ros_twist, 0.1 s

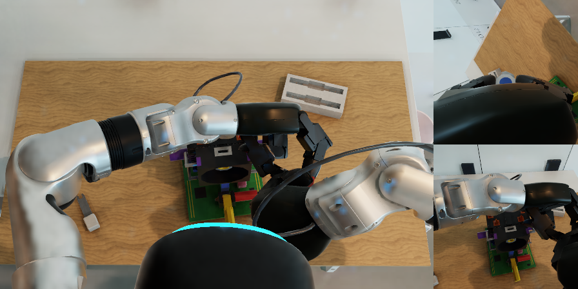R 200 -98 206, 51 -41 -76, -54 52 -65, 22, tips -30 70 134, -29 99 126, -56 40 57. L 230 -83 196, -76 -49 -43, 55 -83 -2, 4, tips -2 78 128, 2 87 130, 43 42 57. Camera 0 0 859, 38 4 -92, 9 -100 -1

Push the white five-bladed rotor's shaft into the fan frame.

right_twist: {linear: {x: 0.010, y: -0.018, z: -0.008}, angular: {x: -0.06, y: 0.02, z: -0.08}}
right_gripper: {position: 0.000}
right_thumb: {thumb_x: 0.000, thumb_y: 0.000, thumb_z: 0.000}
right_index: {index_x: 0.000, index_y: 0.000, index_z: 0.000}
right_middle: {middle_x: 0.000, middle_y: 0.000, middle_z: 0.000}
left_twist: {linear: {x: 0.000, y: 0.000, z: 0.000}, angular: {x: 0.00, y: 0.00, z: 0.00}}
left_gripper: {position: 0.000}
left_thumb: {thumb_x: 0.000, thumb_y: 0.000, thumb_z: 0.000}
left_index: {index_x: 0.000, index_y: 0.000, index_z: 0.000}
left_middle: {middle_x: 0.000, middle_y: 0.000, middle_z: 0.000}
